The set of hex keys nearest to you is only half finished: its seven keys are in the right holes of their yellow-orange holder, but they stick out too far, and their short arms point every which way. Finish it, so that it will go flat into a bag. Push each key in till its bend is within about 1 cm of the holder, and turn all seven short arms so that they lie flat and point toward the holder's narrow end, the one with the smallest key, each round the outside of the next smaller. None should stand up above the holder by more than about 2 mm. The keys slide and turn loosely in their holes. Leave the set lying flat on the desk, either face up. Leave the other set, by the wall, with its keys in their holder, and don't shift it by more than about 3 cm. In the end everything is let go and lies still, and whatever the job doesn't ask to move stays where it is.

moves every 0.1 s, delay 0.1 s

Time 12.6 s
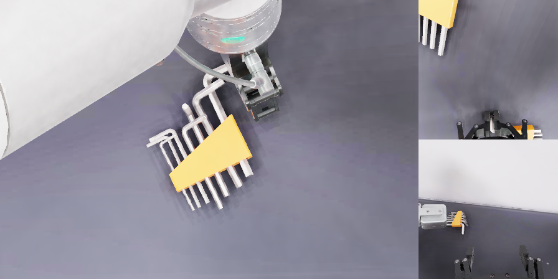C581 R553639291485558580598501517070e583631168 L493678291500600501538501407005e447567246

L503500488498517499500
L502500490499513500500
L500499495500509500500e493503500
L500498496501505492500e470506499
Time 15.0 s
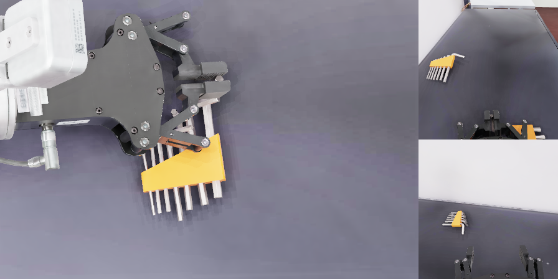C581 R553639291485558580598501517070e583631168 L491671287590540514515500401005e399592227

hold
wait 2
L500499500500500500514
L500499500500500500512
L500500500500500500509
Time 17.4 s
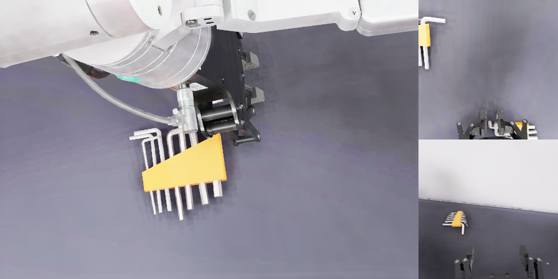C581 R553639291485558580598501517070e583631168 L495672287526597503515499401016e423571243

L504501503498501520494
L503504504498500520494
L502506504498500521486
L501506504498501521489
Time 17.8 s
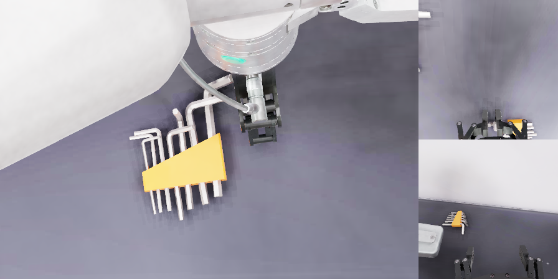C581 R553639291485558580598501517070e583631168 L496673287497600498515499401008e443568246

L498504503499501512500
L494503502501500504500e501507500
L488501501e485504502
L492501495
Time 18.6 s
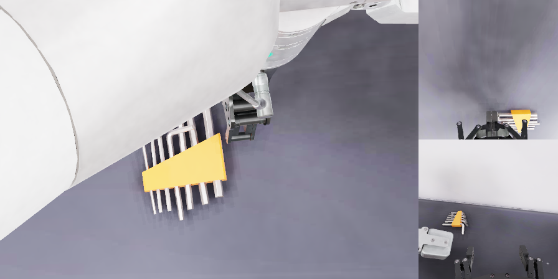C581 R553639291485558580598501517070e583631168 L490674287483598497515500401000e450569246

L489499497
L489499497
L484497495
L480494494
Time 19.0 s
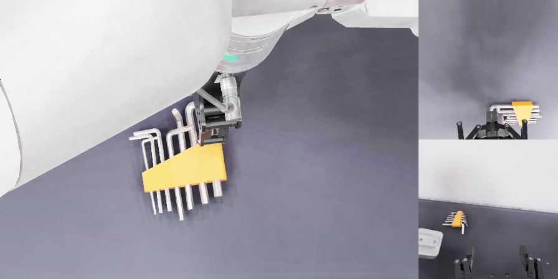C581 R553639291485558580598501517070e583631168 L485673286483598497515500401000e444568246

L480493492500501498500
L484494490500501497500
L489496491500500497500
L494499491
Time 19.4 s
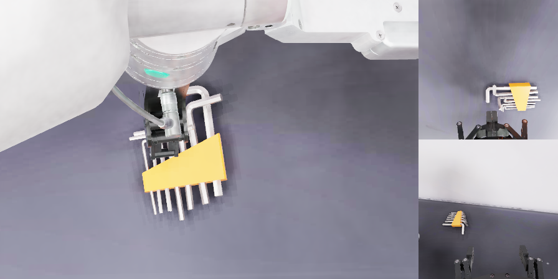C581 R553639291485558580598501517070e583631168 L478671284485599498515500401000e435565246

L497501490
L498502490500501499500
L499503490e497492499
L498503490e500490499
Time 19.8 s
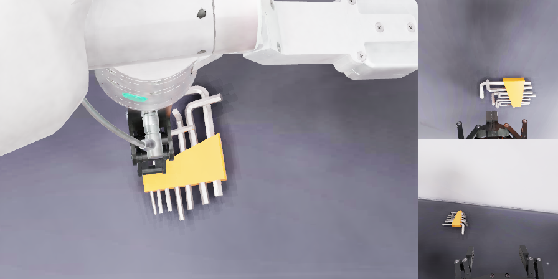C581 R553639291485558580598501517070e583631168 L477671280487599498515500401000e430564245

L496502493
L498502493500500499500
L499501495
L499501497e501496500
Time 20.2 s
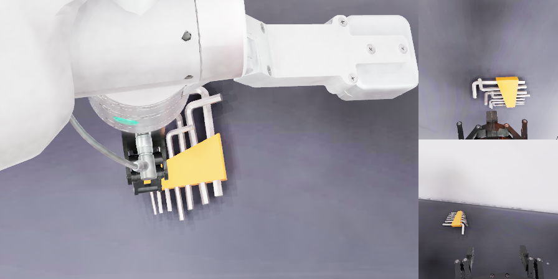C581 R553639291485558580598501517070e583631168 L476672278488599498515500401000e430562245

L500501498e504496500
hold
hold
hold
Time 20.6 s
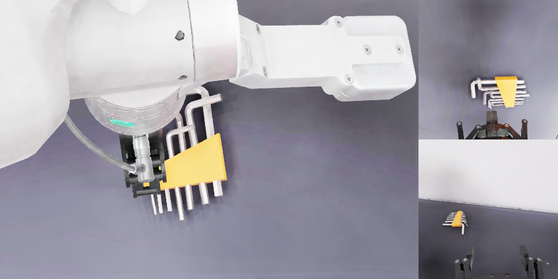C581 R553639291485558580598501517070e583631168 L476672278488599498515500401000e430562245

L502504498500501502514
L504507498500500503509
L504508500500500503507
L503507501
L501507501
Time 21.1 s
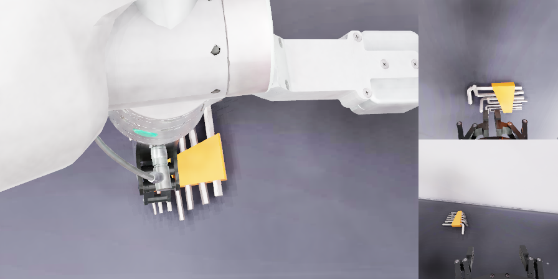C581 R553639291485558580598501517070e583631168 L478674277485599498514500401009e433563246

L499508501e508501501
L499505502e507498501
L498502503
L498503503
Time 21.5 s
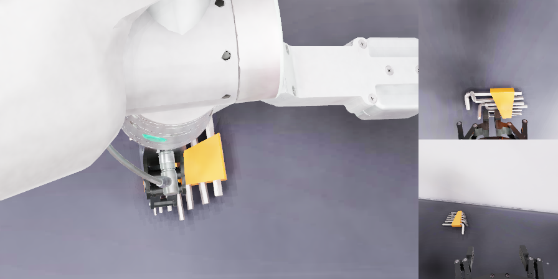C581 R553639291485558580598501517070e583631168 L478676276485599497514500401009e435563246

L498503503
L498503502
L497503502
L497503502
L497503502
L497503502
L497503502
L497503502
L497503502
L497503502
L497503502
L497503502
L497503502
L499500500
L500497499
L499498501
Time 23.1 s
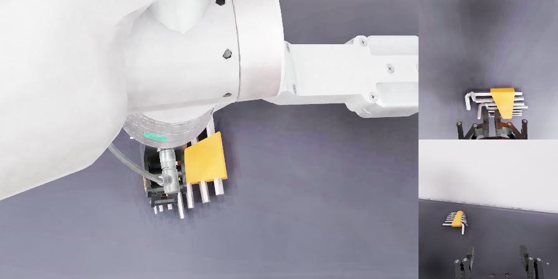C581 R553639291485558580598501517070e583631168 L478676277485599498514500401008e435563246

L498499503
L497500504
L498499504
L499499503
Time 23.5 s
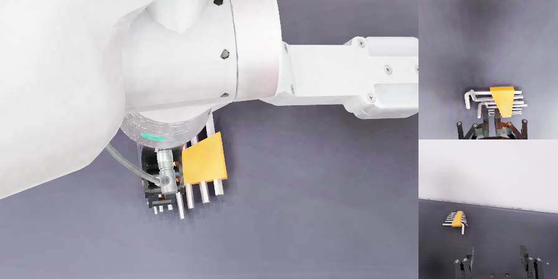C581 R553639291485558580598501517070e583631168 L478676276485599497514500401008e435563246

L499499503
L499499503
L499499503
L499500502
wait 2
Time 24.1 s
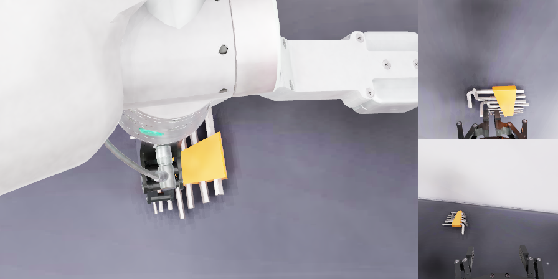C581 R553639291485558580598501517070e583631168 L478675277485599498515500401008e435563246

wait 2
L500501500500499501500
L500503501
L500504500
L500503500
L500502500
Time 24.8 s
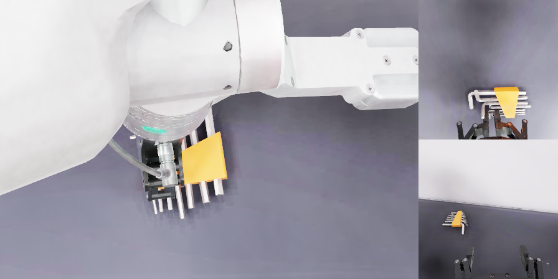C581 R553639291485558580598501517070e583631168 L477676278484599498515500401008e436563246

L500502500
hold
hold
hold
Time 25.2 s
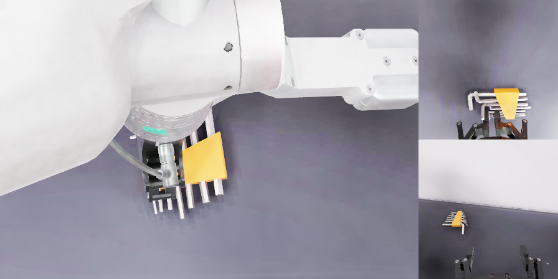C581 R553639291485558580598501517070e583631168 L478677278484599498516500401008e436564246

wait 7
L499501500
L499502499
L500502499500500500495
L500502499499500500495
hold
hold
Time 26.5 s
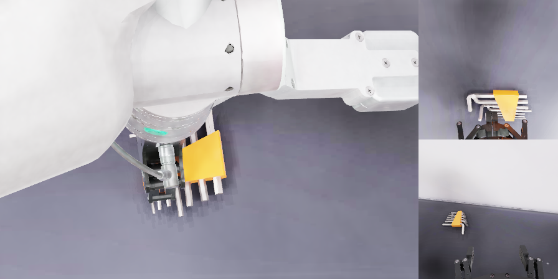C581 R553639291485558580598501517070e583631168 L477677277484599497516500401001e436564246

hold
hold
L500499500501500495500
L500499500502500490500
L499499497502500484500
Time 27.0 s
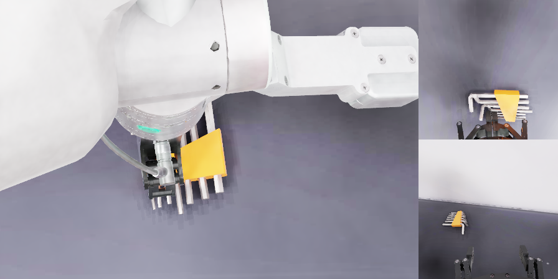C581 R553639291485558580598501517070e583631168 L478677278489599499515501401001e433564245

L500498496502500481500
L499498495502500480500
L500498495503500480500
L500498494503499480500
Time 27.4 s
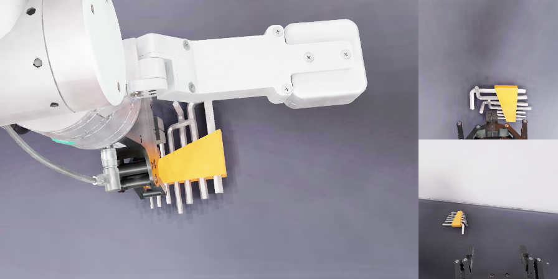C581 R553639291485558580598501517070e583631168 L478677278515599503515501401001e416565241

L500498493502499480500
L499499493502500480500
L499499493502500480500e466519476
L499500493502500480500e470521476
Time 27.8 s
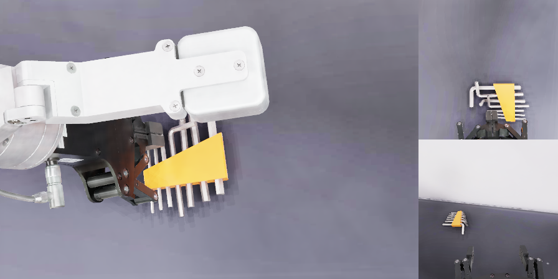C581 R553639291485558580598501517070e583631168 L478676277543590507515501401001e401569233

L500500494502499480500
L498500497503499481500
L496501499503499481500
L496501499502499481500
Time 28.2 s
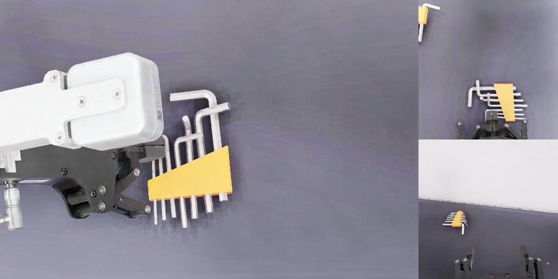C581 R553639291485558580598501517070e583631168 L479675276567573510514501401001e392576226

L496502500502499481500
L496502501503499481500
L496503500503499481500
L496504500501499489500
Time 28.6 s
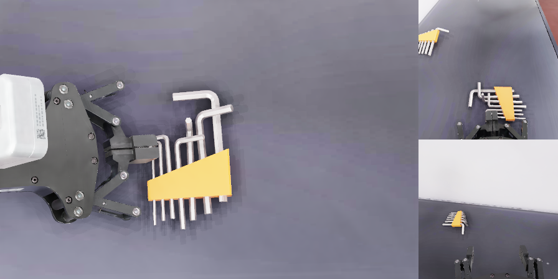C581 R553639291485558580598501517070e583631168 L478674275585550513514501401001e390584222

L498504500
hold
hold
hold
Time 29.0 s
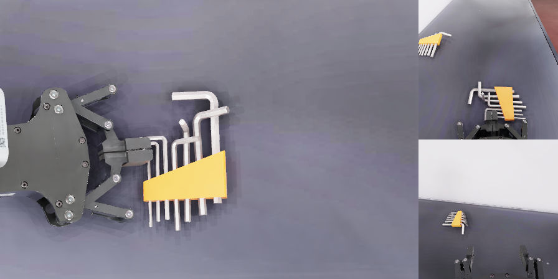C581 R553639291485558580598501517070e583631168 L477676275588545513515500401000e390588221

L499499501500500500509
L499498501500500500509
L495494500499500509507
L492491499498501517500
L496488498498503517500
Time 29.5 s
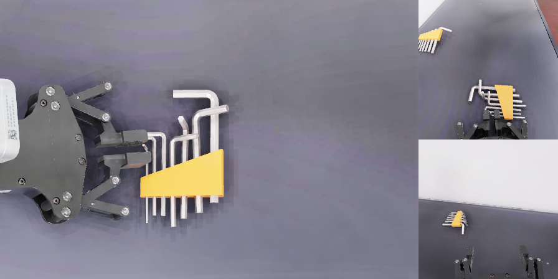C581 R553639291485558580598501517070e583631168 L476675275584553513515500401007e389585221

L502488499499504514500
L504491499499504514500
L506493499499505514500
L508493499499505514500
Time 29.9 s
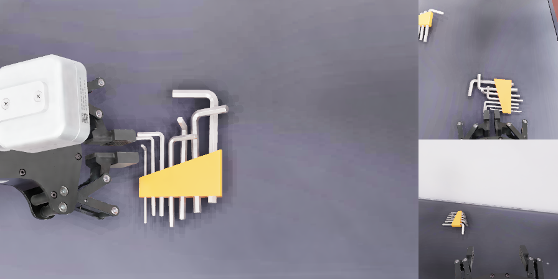C581 R553639291485558580598501517070e583631168 L474673275569572508512500401007e389576223

L508494499499505514500
L508495498499505514493e512492513
L508497498499505514493e515493514
L510497498499503516500
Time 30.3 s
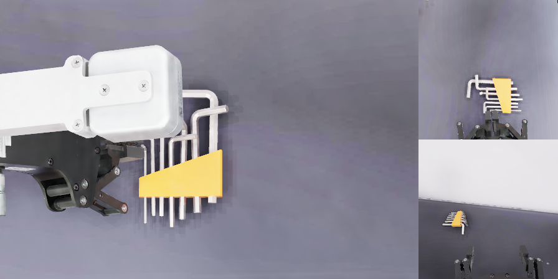C581 R553639291485558580598501517070e583631168 L476673275553585503507500400001e394571228

L510498498499502519500
L512498496499502519500
L512500496499502519500
L510501497499502520500
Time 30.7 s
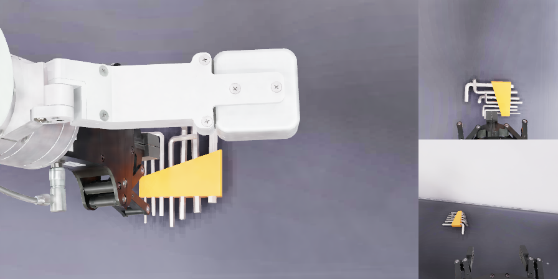C581 R553639291485558580598501517070e583631168 L478673275528596501506500400000e405567236

L508501500499502520500
L505503501499501516500e538499515
L503505502500501513500e532501511
L501506502500500512500
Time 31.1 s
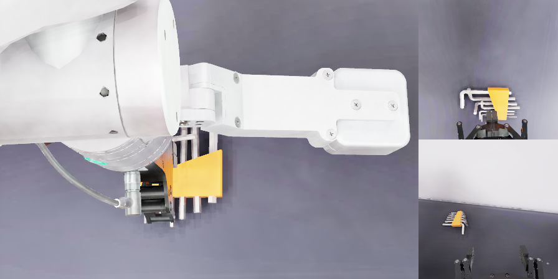C581 R553639291485558580598501517070e583631168 L480674274502600500505499400000e421565243

L501506500500501512500
L498505500500500507500
L495503500
L492502500e501492500
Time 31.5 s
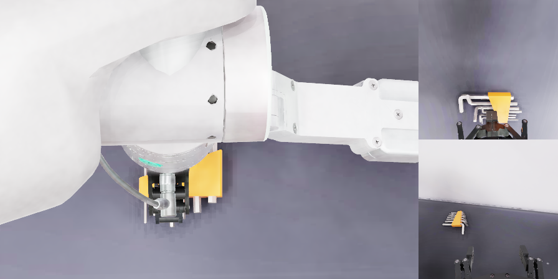C581 R553639291485558580598501517070e583631168 L480676274490599500504500400000e430566245

L492502500e502491500
L492501500
L493502498
L493501498
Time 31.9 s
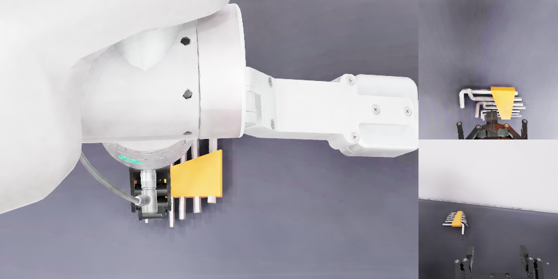C581 R553639291485558580598501517070e583631168 L477677275490599500505500400000e429564245

L493501498
L492501498
L492501498
L493500499
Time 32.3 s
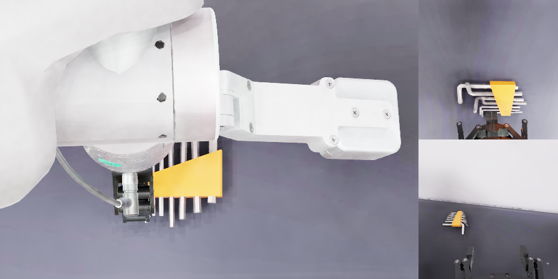C581 R553639291485558580598501517070e583631168 L474677274490599500505500400000e427564245

L493501499
L496497499
L498494500
L502487504
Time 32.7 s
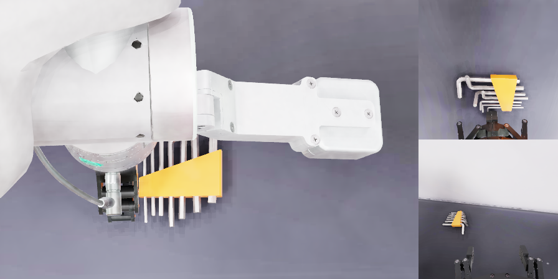C581 R553639291485558580598501517070e583631168 L472677274490599500505500400000e426563244

L503482506
L502487506
L500494504
hold
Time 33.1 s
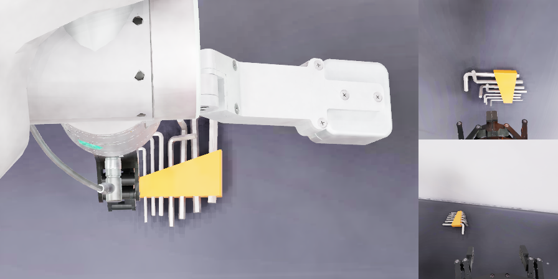C581 R553639291485558580598501517070e583631168 L473672276490599500505500400000e427560244

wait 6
L507507511500503496500
L514513523500505493500
L508511519500502495500
L503510507
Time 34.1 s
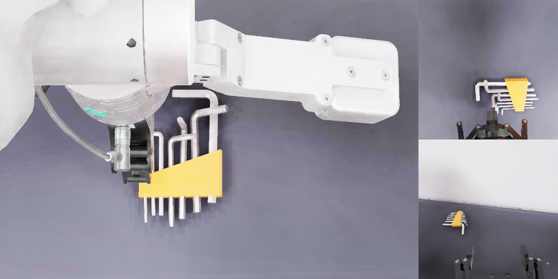C581 R553639291485558580598501517070e583631168 L476675281496600500500500400000e428562245

L502512500e498516501
L502510497e496515500
L502506494
L501502493
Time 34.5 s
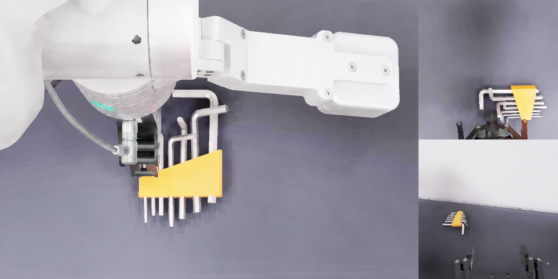C581 R553639291485558580598501517070e583631168 L477678282496600500500500400000e428566245

L501501489
L502501486
L502501486
L502501487
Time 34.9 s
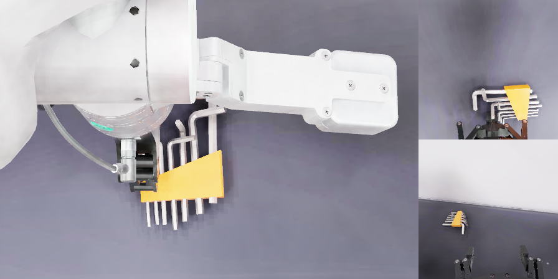C581 R553639291485558580598501517070e583631168 L477678279496600501501501400000e426566245

L501501489
L501501492
L501500494
L502497497
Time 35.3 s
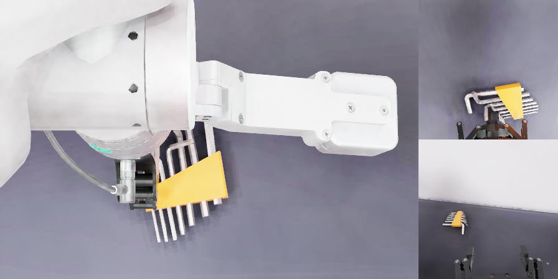C581 R553639291485558580598501517070e583631168 L477678276496600500501501400000e425566244

L502494499
L508487499500500501500
L514482498500500502500
L528487499499501502500
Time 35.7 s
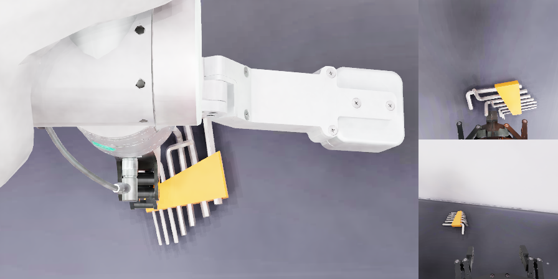C581 R553639291485558580598501517070e583631168 L478675276495600500501500400000e426565245

L536495501
L529500502
L523502506500500501500
L523502512500500503500e534503502
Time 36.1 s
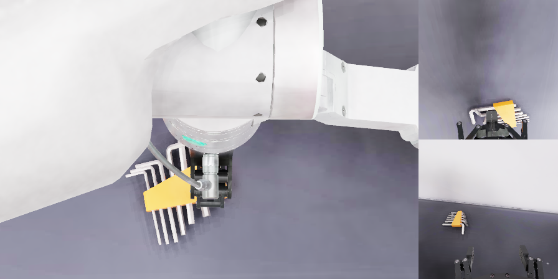C581 R553639291485558580598501517070e583631168 L489673276493600500500500400000e436564246

L518507513500500505500
L510512510500500507500
L501511506500500509500
L499507502500500509500
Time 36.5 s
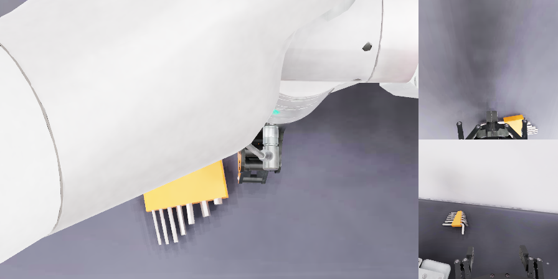C581 R553639291485558580598501517070e583631168 L495675280485599499500499400000e449567246

L497503501501500505500
L496502500e495507501
L494500499e489506502
L497499495
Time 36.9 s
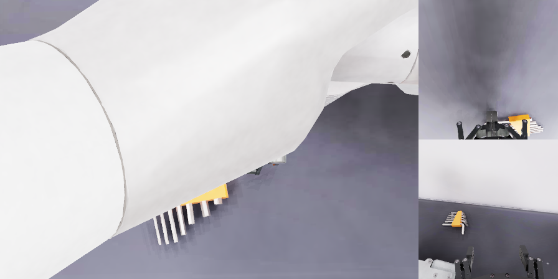C581 R553639291485558580598501517070e583631168 L493676282479598501500501400000e453568246

L496497496
L495496497
L493495498
L493495498
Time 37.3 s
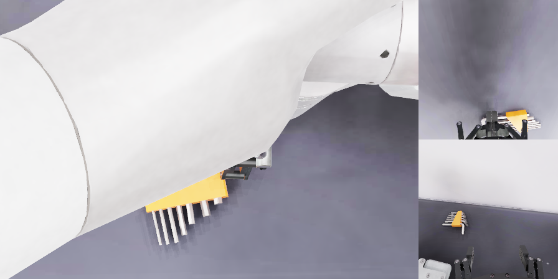C581 R553639291485558580598501517070e583631168 L491675281479598500500500400000e450568246

L492496499
L491497499
L491498498
L491499498
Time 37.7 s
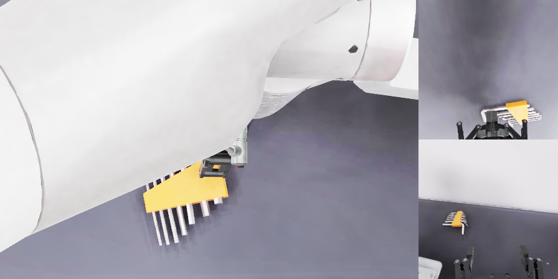C581 R553639291485558580598501517070e583631168 L487674281479598500500500400000e446566246

L490500498
L490501498
L490501498
L492501498
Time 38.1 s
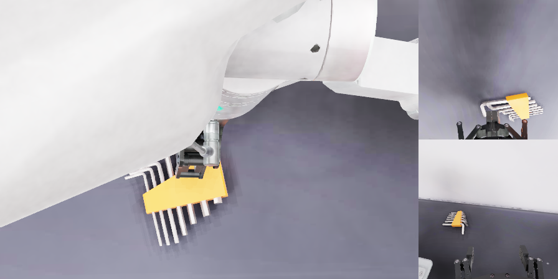C581 R553639291485558580598501517070e583631168 L483674281479598500500500400000e443565246

L492502499
L493503499
L493503499
L494503498
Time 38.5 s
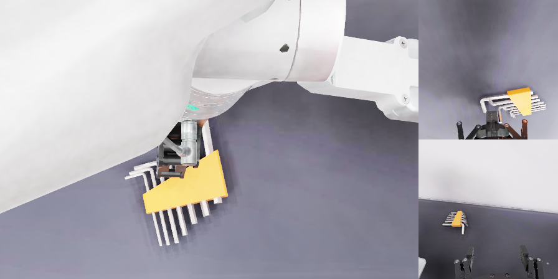C581 R553639291485558580598501517070e583631168 L480674281479598500500500400000e439565246

L496497492500500492500
L499490487500500484500
L500491490499499489500
L501496495499500496500
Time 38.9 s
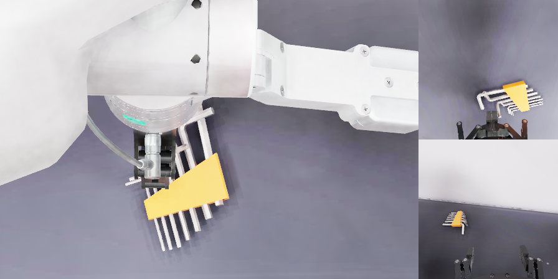C581 R553639291485558580598501517070e583631168 L479672279491600501500501400000e430564245

L502499497
L501500498
L501500498
L501500498
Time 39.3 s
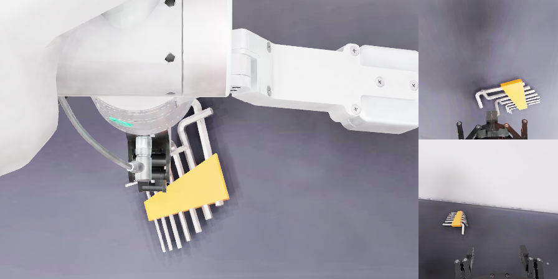C581 R553639291485558580598501517070e583631168 L479672279493600500500500400000e427564245

L501500498
hold
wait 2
L514501504500492501500
L528501508500484502500
